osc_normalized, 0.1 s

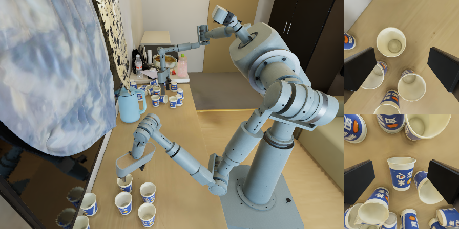R 515 -487 107, -8 9 -99, 23 97 6, 84. L 514 354 138, 29 -23 -93, -63 -77 0, 83. Camera 265 859 813, 12 -82 -57, -99 -14 0

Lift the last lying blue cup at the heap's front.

[0.002, 0.007, -0.015, 0.000, 0.000, 0.000, -0.87, 0.000, 0.000, 0.000, 0.000, 0.000, 0.000, -0.89]
